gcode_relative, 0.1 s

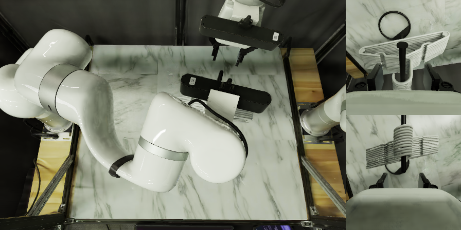R 57 -83 393, -30 8 -95, 26 97 0, 57. L -140 -28 383, 42 -11 -90, 26 97 0, 56. Camera -321 66 970, 34 0 -94, 1 -100 1

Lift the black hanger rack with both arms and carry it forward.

T1 G91 G1 X0.0 Y0.0 Z0.0 A0.0 B0.0 C0.0 S55.9
